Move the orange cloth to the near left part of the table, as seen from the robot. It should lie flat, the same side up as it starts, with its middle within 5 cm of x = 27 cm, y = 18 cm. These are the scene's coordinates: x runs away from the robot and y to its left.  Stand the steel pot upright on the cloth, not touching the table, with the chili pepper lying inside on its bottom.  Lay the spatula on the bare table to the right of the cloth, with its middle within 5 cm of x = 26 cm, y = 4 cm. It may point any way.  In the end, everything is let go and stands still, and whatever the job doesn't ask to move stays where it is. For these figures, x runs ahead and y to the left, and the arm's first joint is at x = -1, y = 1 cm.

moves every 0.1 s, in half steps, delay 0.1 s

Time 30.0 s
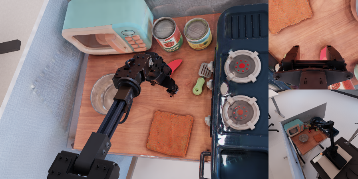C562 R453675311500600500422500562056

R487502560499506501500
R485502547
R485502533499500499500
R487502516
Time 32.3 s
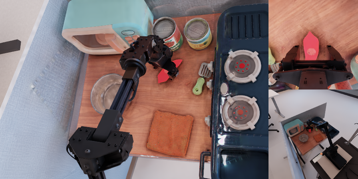C562 R452684324500600500425500566056

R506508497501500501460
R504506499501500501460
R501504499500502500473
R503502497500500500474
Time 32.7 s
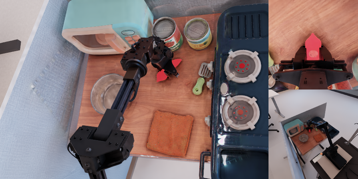C562 R452685324500600500425500566028

R503504497501500501474
hold
hold
hold
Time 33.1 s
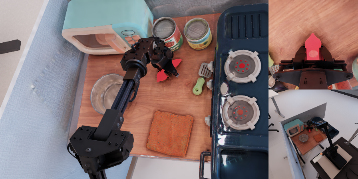C562 R452685324501600501425500566028

hold
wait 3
R500474500
R497448500
R472422492
